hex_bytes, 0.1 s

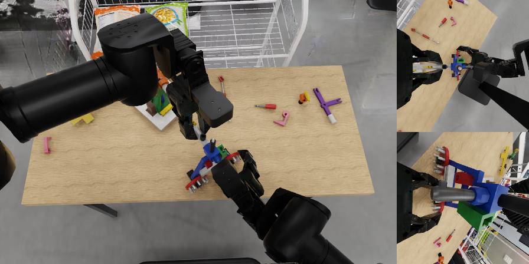R 89 814 254, -16 66 74, 79 -36 50, 65. L 2 667 273, 13 97 -22, -84 -1 -55, 14. Camera 846, 0 92 38, 100 0 0

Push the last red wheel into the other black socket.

8027FA801800800800BC57E77FF8028047F37F6FFF
